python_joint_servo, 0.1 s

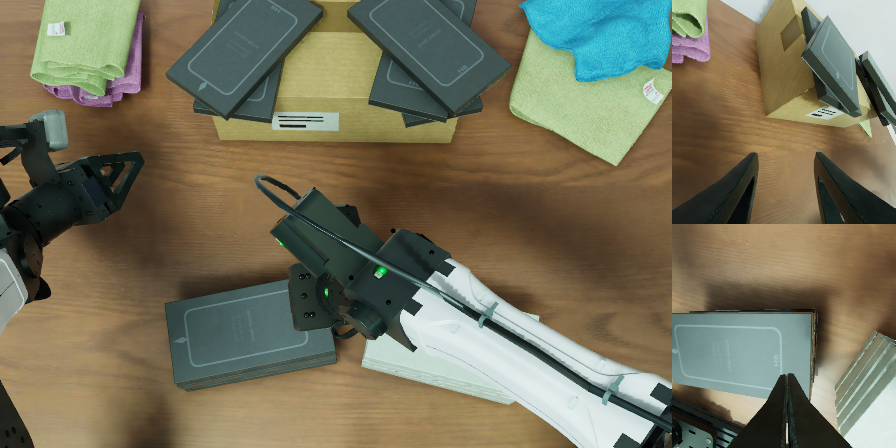R joints 50 93 68 -44 -3 40, 231 32 129, 18 29 -94, 19 -95 -26, 0. L joints 21 94 42 10 52 -11, 392 268 135, 72 -55 -42, -19 -74 65, 41. Camera 32 11 904, 35 0 -94, 0 -100 0
right.servo_j([0.866, 1.621, 1.181, -0.776, -0.060, 0.706])
right.gripper.move(0.000)
left.servo_j([0.365, 1.637, 0.735, 0.171, 0.899, -0.191])
left.gripper.move(0.041)

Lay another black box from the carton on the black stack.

right.servo_j([0.873, 1.608, 1.177, -0.778, -0.056, 0.712])
left.servo_j([0.331, 1.805, 0.782, 0.584, 0.858, -0.936])
left.gripper.move(0.040)
